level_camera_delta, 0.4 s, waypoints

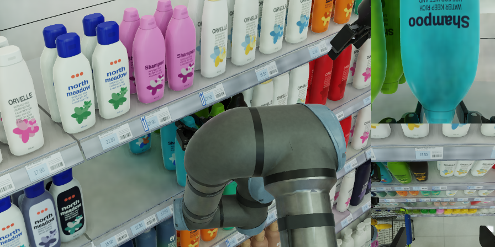R 357 531 1077, -30 88 37, 78 0 63, 87. L 1 745 1114, -57 -1 82, -82 0 -57, 45. Camera 941, 0 56 83, 100 0 0

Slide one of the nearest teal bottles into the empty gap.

L499495501499500499455
